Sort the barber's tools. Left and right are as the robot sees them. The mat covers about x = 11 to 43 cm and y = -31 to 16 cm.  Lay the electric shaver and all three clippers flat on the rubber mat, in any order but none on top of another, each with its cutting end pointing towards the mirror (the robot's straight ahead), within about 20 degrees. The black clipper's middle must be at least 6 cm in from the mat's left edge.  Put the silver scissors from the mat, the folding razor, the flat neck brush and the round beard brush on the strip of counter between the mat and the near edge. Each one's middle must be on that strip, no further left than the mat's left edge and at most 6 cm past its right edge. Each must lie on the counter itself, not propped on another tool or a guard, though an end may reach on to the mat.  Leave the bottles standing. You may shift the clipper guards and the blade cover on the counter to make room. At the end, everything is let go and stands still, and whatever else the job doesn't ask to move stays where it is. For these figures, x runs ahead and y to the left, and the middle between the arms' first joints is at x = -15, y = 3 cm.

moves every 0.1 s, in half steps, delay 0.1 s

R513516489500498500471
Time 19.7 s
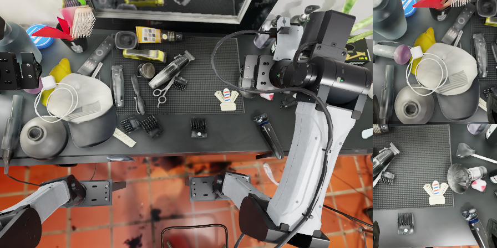C575 R559627315497587549600503502098 L422626309497587549600501504098

R524534478498496498471
R547574463486486499486
R561598454474474498500
R572616449466462496500
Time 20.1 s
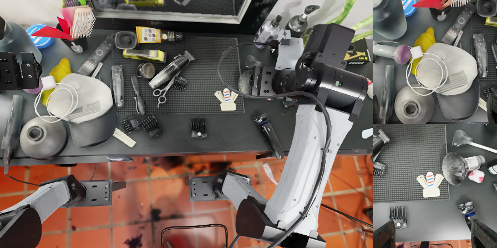C575 R565636310497591542600502502069 L422626309497587549600501504098

R572624447464454494500
R574630445462448493500
R578630445463448489500
R582630443463448485500
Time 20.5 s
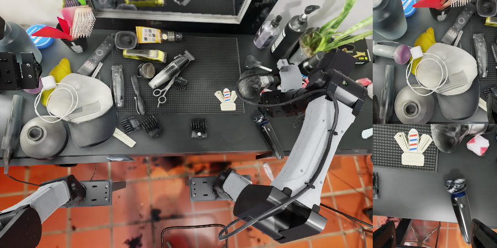C575 R578657301493598521598503518069 L422626309497587549600501504098

R586630436461450481500
R574608441471462484500
R562588446479472489500
R536548464488482493500
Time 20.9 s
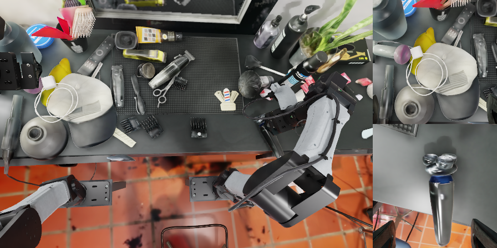C575 R590677293497600504593501536069 L422626309497587549600501504098

R518524477492488497500
R507508488496492500500
R505506492
R504506494
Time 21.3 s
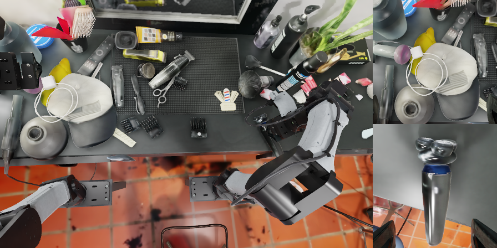C575 R593681291499600500591501542069 L422626309497587549600501504098

R504506494
R502506494
R500504496
hold
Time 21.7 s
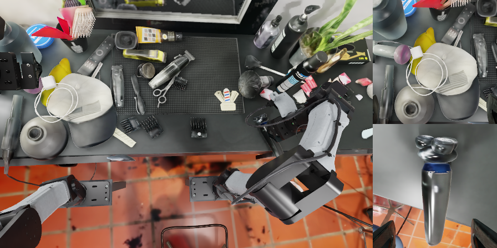C575 R593681290498600500590502543069 L422626309497587549600501504098

hold
hold
R504528500500504500500
R506556500500508500500
R502588496498510502500
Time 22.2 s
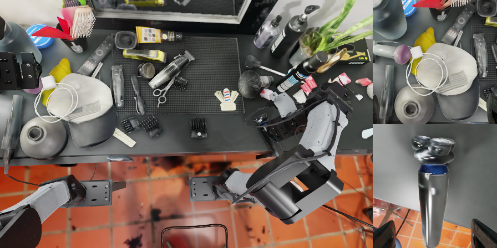C575 R594684291499600501590500543069 L422626309497587549600501504098

R496604494496510504500
R495586492496508504500
R493562491496506504500
R496526496
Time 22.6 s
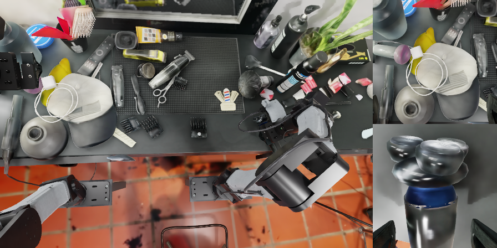C575 R595700290498600500591501540069 L422626309497587549600501504098

R498508500
hold
hold
hold
R500500502500504500460
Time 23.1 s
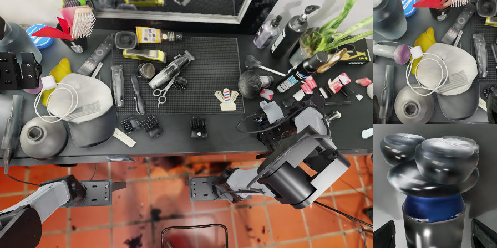C575 R594702290498600500592502540069 L422626309497587549600501504098

R500502502500504500460
R500500502500502500460
R500500500500502500460
R500500502500502500460
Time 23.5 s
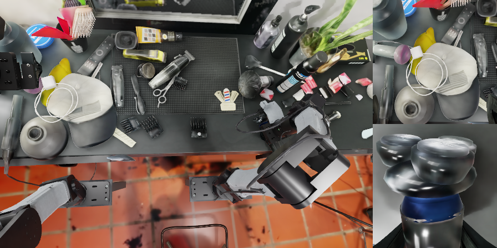C575 R594702290498600500592502539045 L422626309497587549600501504098

R500500500500502500460
R507472511504502496490
R517444519507502492490
R515426521509500493490
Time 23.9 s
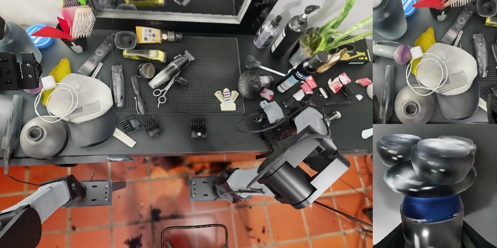C575 R594702289497600499593503538045 L422626309497587549600501504098

R516414527513498489490
R468422522511498491490
R423436517506502494490
R380456530506508494490
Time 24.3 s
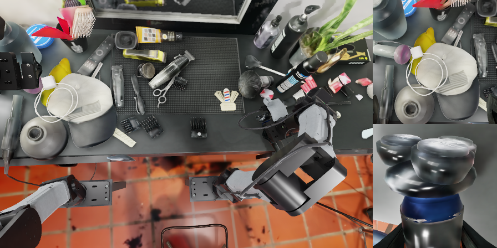C575 R591693290498600498593502537045 L422626309497587549600501504098

R357476539506518496490
R355482567508528499490
R364478589508536501490
R384478617510542501490
